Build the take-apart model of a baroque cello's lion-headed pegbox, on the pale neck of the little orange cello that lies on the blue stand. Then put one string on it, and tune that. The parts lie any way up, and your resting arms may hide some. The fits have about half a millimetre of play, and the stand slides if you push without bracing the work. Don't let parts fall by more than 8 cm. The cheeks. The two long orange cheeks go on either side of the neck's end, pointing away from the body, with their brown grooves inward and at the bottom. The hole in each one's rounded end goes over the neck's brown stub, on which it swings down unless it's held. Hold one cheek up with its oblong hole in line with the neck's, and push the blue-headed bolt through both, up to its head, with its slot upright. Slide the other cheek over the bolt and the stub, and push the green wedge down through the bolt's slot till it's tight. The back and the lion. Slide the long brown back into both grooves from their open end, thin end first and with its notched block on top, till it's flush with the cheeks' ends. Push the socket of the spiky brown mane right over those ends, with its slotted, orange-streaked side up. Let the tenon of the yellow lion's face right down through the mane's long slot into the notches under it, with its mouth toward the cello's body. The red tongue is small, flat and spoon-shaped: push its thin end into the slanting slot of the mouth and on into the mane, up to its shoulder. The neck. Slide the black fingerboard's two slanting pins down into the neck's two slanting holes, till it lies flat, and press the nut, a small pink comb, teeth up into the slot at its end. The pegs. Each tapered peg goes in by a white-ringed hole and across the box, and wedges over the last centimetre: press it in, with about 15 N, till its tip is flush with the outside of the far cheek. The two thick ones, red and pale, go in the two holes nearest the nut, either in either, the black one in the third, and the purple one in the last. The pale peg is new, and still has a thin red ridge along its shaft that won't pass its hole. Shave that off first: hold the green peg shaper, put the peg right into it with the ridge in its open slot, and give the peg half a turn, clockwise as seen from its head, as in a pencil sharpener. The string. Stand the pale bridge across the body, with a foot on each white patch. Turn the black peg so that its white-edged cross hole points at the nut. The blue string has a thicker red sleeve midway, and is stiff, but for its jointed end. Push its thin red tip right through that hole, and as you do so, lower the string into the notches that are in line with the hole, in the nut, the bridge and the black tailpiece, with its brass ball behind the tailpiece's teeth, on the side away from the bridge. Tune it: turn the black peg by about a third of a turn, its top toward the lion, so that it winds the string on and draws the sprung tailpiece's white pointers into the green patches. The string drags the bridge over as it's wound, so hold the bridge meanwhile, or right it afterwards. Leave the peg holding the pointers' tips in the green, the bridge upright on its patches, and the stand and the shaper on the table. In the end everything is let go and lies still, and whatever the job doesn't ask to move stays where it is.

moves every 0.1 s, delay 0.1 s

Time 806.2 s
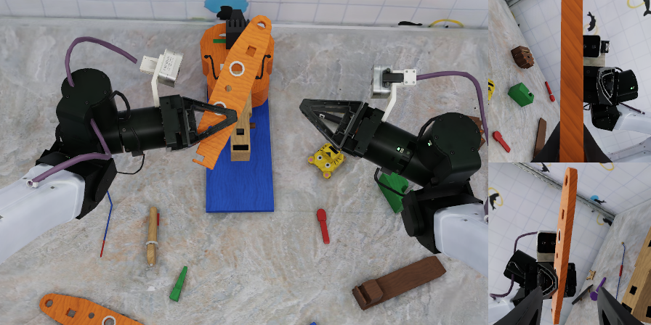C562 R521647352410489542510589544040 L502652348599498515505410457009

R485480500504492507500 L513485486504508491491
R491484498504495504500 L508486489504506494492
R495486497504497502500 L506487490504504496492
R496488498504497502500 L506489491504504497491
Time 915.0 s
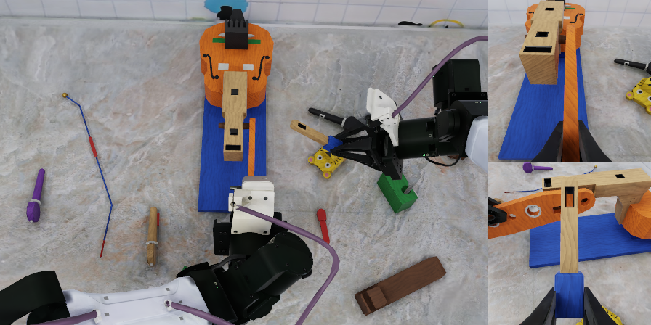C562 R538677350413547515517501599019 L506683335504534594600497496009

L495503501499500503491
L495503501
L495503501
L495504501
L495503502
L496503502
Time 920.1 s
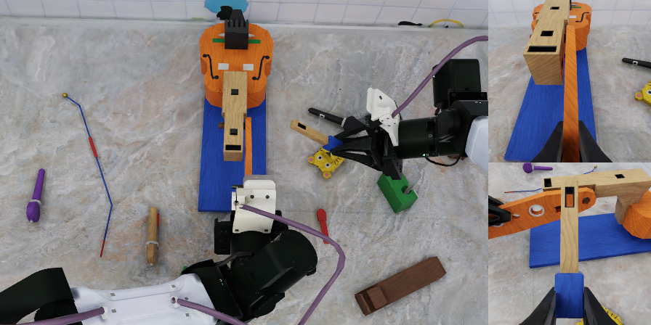C562 R538677350413547515517501599019 L506684336501534594600501499009

L492502500499500501491
L488502500500499502491
L484501501500497503491
L482501501500495503491
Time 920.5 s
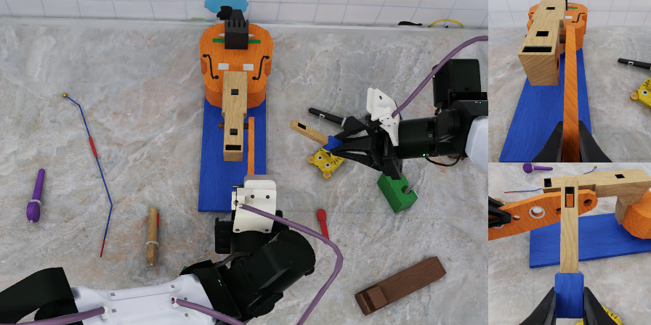C562 R538677350413547515517501599019 L506684336502534594600500498009

L484500501500496503491
L484500501500496503491
L490500499499499502491
L497500496498502501491
L496500497
L496500497
L496500497
L496500497
L496500497
L496500497
L496500497
L496500497
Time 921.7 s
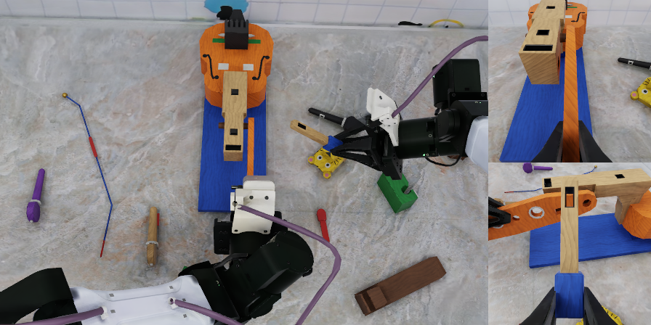C562 R538677350413547515517501599019 L505684336503534594600500497009

L497501498
L497501498
L497502499
L497502499
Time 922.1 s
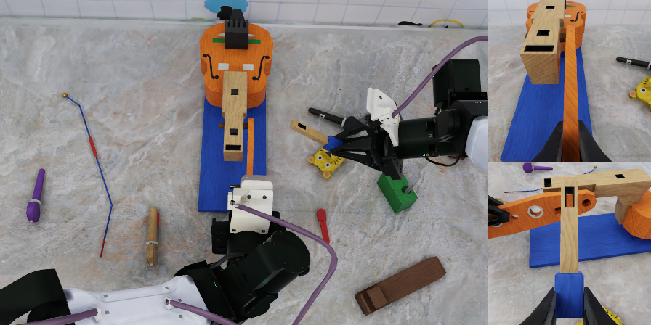C562 R538677350413547515517501599019 L505684336504535594600499496009

L497502499
L498502499
L498502499
L498502499
L498502499
L498501499
L498501499
hold
L500500500500498501491
L501499501
L501498501
L501498501
L502499501
L502499501
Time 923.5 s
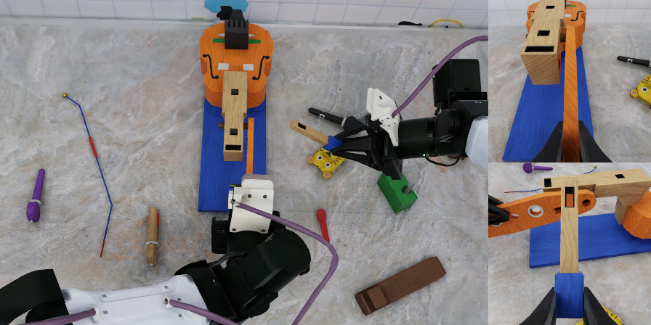C562 R538677350413547515517501599019 L505684336504535594600500496009

L500498503501498499491
L498498504
L496498504501497499491
L495498503501498499491
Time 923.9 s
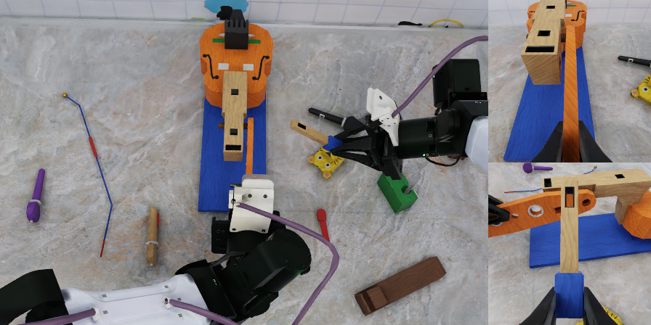C562 R538677350413547515517501599019 L505684336503535593600501496009

L492498503502497499491
L489498504502496500491
L487499504502495500491
L485500504502495501491
L487500504502495500491
L489500503502496500491
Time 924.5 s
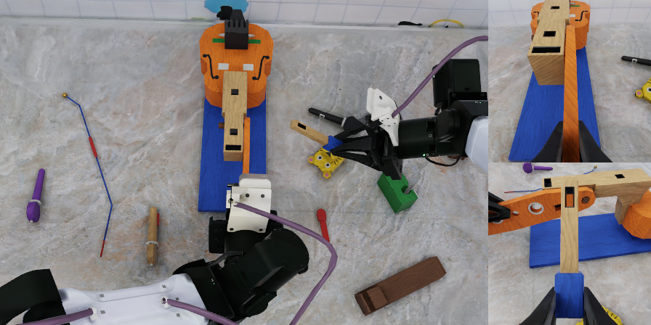C562 R538677350413547515517501599019 L504684336502535594600502497009

L482500505503493502491
L473499506504489504491
L475499506503490503491
L477499506503490503491
L490499503502496500491
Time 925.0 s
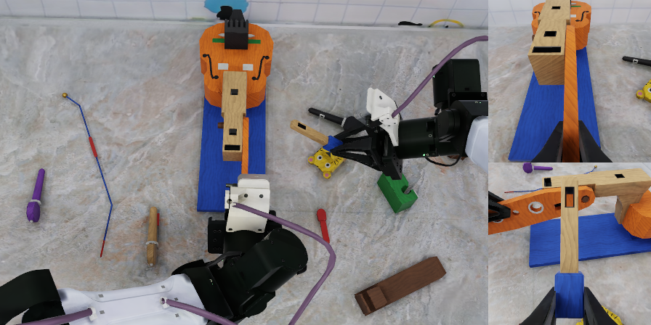C562 R538677350413547515517501599019 L503684336502535594600502497009

L501499500501501498491
hold
hold
hold
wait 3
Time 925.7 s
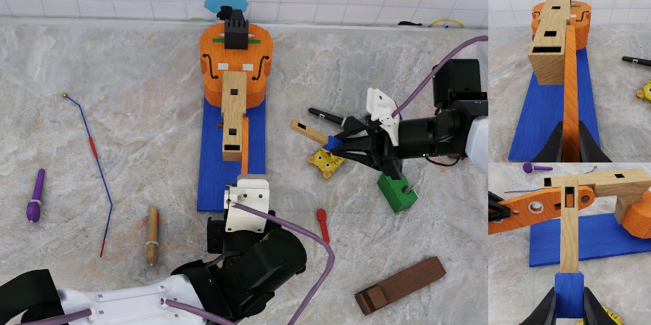C562 R538677350413547515517501599019 L503684336502535594600501497009

hold
R502509499500499490490
R503517499501498479490
R503520501504497468490
R501518503507495462490
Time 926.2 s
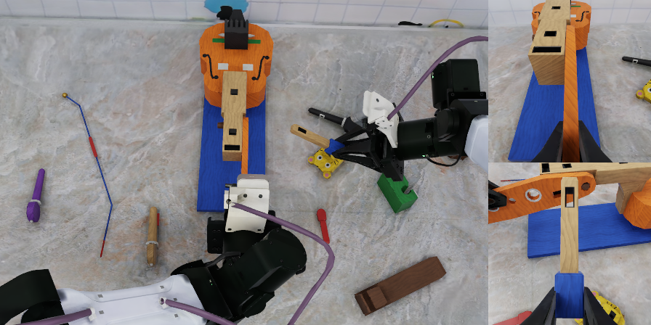C562 R538680350420559515517498599018 L503684336502535594600501497009

R500514504507494463490
R501511505507495465490
R502508505506497472490
R501508505504498477490
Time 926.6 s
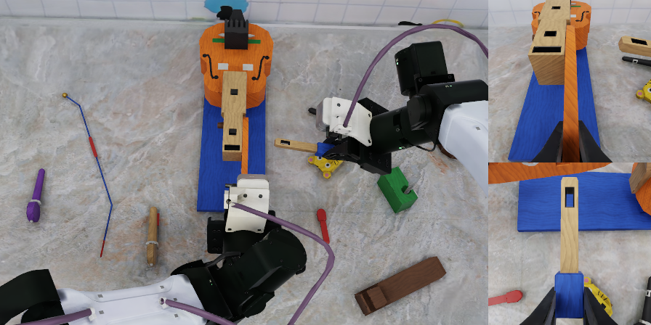C562 R535683351441579516507486599019 L503684336502535594600501497009

R498507504502499485490
R494504505502500490490
R490505505501500494490
R486505505500501496490
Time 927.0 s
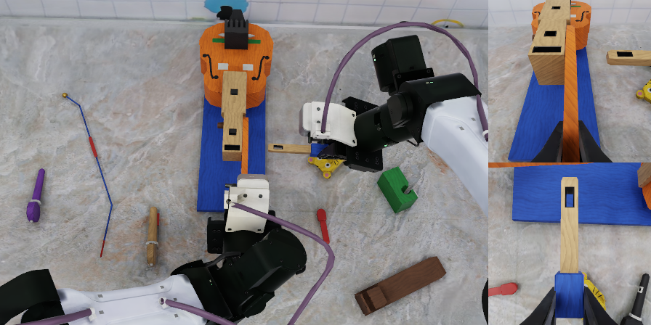C562 R532683350450585516502482598019 L503684336502535594600501497009

R484504505499501497490
R483504506499501498490
R489506506
R495508506498502498490
